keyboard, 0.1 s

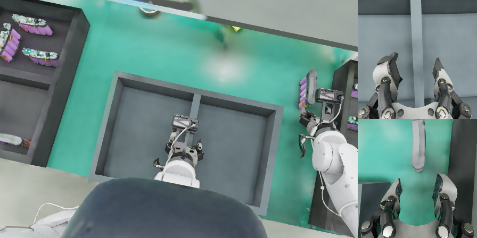R 431 958 238, 11 71 70, 99 0 -16, 59. L 27 913 138, 14 78 61, 98 0 -22, 60. Camera 1068, 0 98 22, 100 0 0

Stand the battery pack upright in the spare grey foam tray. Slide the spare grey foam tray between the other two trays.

R> d1 f11 w7 e1 L> f9 w1
